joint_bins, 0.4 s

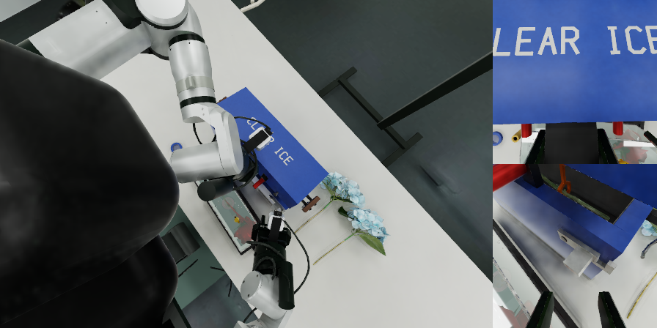R joints 11 -36 8 -121 -54 41 -129, 256 -188 139, 50 50 -70, 71 -71 0, 43. L joints -102 34 -88 -121 60 87 -32, 281 1 261, 34 3 -94, 10 -100 0, 40. Camera 202 -124 894, 12 18 -98, 82 -58 0

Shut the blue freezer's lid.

128 128 128 128 128 128 128 127 133 124 123 130 124 125 127 100
